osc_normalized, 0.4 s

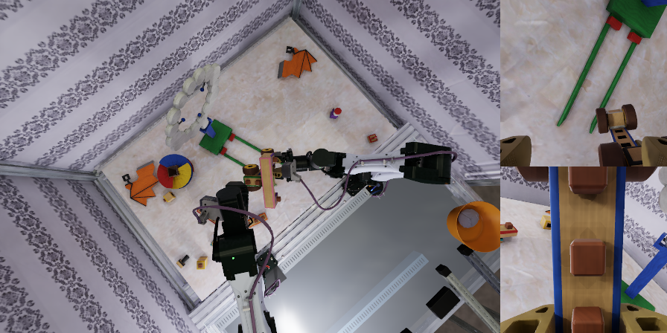R 287 1 173, 58 81 -12, 77 -49 42, 31. L 277 151 264, 39 -20 -90, 67 -61 42, 65. Camera 259 98 950, 9 -6 -99, -65 -76 -1

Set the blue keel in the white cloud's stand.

[0.073, -0.003, 0.018, -0.060, 0.279, -0.095, 1.00, 0.019, 0.259, -0.251, 0.188, -0.024, -0.129, -0.36]
